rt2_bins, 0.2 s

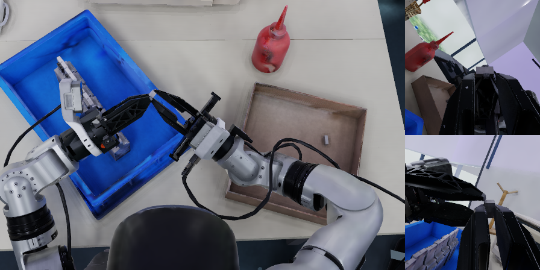R 302 19 188, 47 79 40, 70 -60 39, 8. L 298 38 187, 51 -83 21, -54 -12 83, 20. Camera -1 0 861, 34 -6 -94, -1 -100 6

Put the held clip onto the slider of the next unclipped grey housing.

0 128 128 128 128 128 128 255 127 128 128 126 126 126 160
